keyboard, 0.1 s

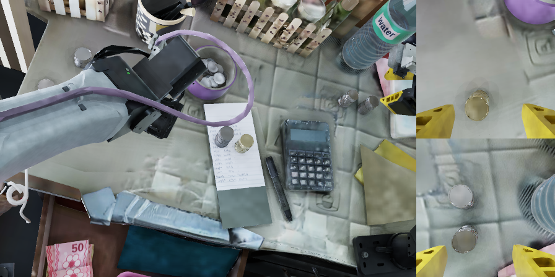R 564 640 372, -41 90 18, 28 -6 96, 53. L 74 646 280, 19 90 39, 92 -1 -40, 56. Camera 722, 26 91 32, 96 -27 0

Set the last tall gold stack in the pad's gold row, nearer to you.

-
